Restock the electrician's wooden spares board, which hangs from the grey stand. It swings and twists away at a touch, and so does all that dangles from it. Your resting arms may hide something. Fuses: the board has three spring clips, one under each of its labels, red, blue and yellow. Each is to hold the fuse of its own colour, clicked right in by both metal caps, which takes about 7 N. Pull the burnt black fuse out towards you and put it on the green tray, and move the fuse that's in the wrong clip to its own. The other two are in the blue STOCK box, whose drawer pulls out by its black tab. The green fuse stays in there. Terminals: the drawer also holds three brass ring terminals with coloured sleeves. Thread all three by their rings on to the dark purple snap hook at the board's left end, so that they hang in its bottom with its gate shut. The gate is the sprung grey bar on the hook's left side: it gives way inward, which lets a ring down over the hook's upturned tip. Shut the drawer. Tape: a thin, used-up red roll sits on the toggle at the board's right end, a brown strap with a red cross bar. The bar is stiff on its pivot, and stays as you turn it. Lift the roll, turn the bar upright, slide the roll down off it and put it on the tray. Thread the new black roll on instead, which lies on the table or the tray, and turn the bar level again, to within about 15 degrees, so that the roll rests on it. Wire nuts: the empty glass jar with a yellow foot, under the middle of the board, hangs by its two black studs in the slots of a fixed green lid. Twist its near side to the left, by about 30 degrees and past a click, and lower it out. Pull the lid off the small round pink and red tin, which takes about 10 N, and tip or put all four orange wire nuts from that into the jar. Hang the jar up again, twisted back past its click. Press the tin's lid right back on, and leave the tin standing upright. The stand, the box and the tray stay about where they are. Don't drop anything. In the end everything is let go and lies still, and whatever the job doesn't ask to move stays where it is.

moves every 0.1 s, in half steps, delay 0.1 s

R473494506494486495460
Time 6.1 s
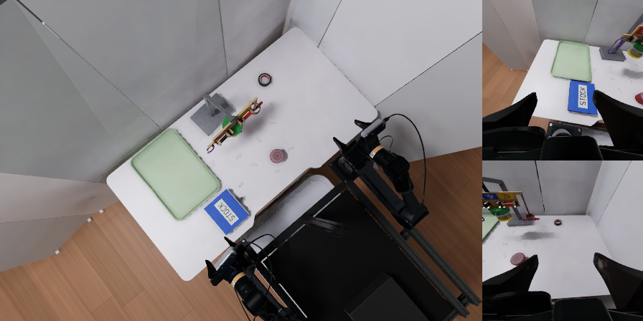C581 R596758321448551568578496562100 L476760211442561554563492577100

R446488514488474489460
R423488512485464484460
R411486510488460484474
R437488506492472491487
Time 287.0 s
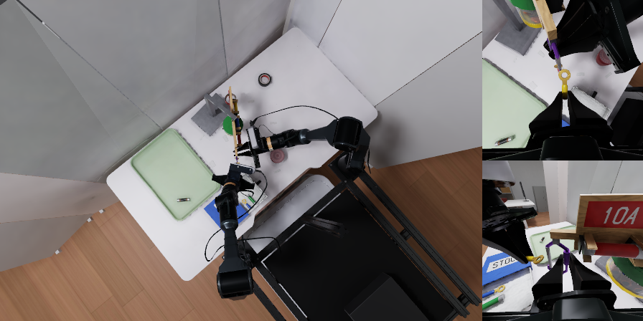C581 R491781301406526478477500597010 L493784283511586550598500478009

L500502500
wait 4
L496510505508500499492
L495520509515498498492
L493514517517498499492
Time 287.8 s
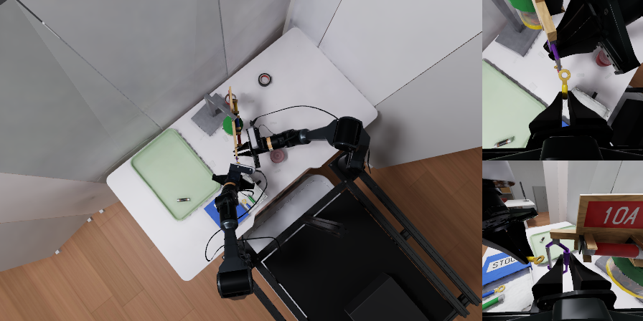C581 R491781301406526478477500597010 L494785283511585552598500478009

L492504522513498501492
L492496522507498501492
L492496515
L491496519503496500492
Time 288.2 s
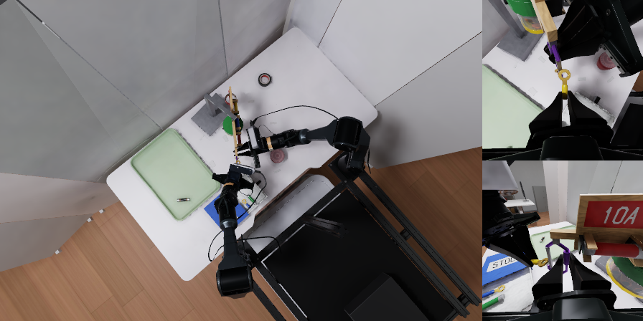C581 R491781301406526478477499597010 L494787285512582556597501477009

L490494523504494498492
L494494516503496500492
L499496507502500501492
L499494504
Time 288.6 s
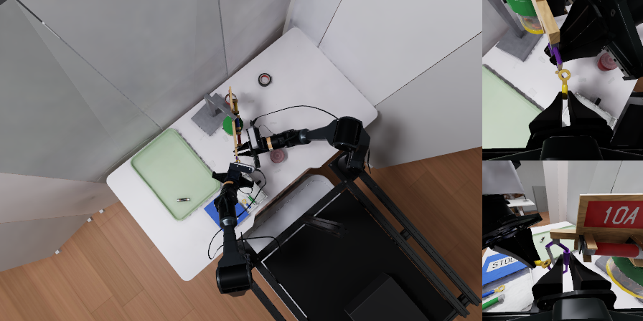C581 R491781301406526478477499597010 L493787286512582556597500478009

L498494506
L498494506
L498494506
L498494506
L498494506
L498494506
L498494506
L498494506
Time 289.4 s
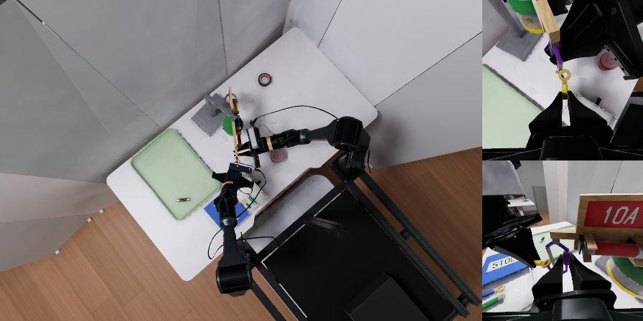C581 R491781301406526478477499597010 L493787286512582556597501478009

L498494506
L498494506
L498496506
L497496503
L497496503
L497496503
L499496504
L499496504
L497496503
L497496503
L497496503
L498496509501490493492
L498496511499480486492
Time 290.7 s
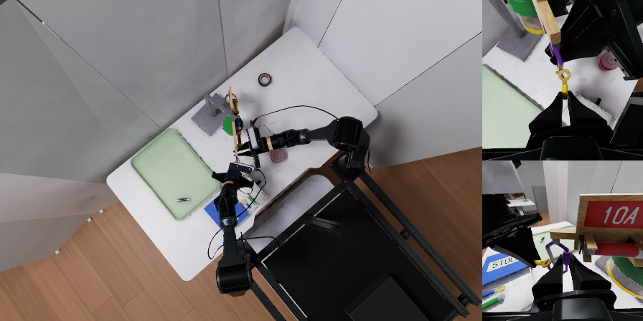C581 R491781301406526478477499597010 L493787286512582556598501478009

L498496509499482489492
L500498503499490492492
hold
hold
